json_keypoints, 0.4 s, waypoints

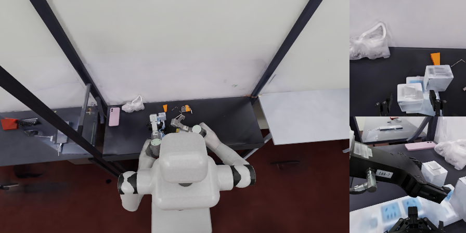R 396 105 42, 23 92 -31, 97 -24 1, 0. L 443 153 75, 86 9 -50, 10 -99 0, 70. Camera -134 46 1248, 47 -3 -88, -6 -100 0
{"right": {"points": [367.8, -5.1, 79.8, 386.0, 107.8, 41.9, 405.4, 103.0, 42.1]}, "left": {"points": [339.6, 142.1, 135.1, 447.7, 107.8, 75.5, 438.7, 197.4, 75.5]}}

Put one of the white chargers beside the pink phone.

{"right": {"points": [365.7, -6.9, 73.1, 383.9, 105.0, 32.5, 403.3, 100.0, 32.5]}, "left": {"points": [344.2, 142.5, 132.5, 450.4, 129.4, 72.9, 445.1, 178.3, 72.9]}}
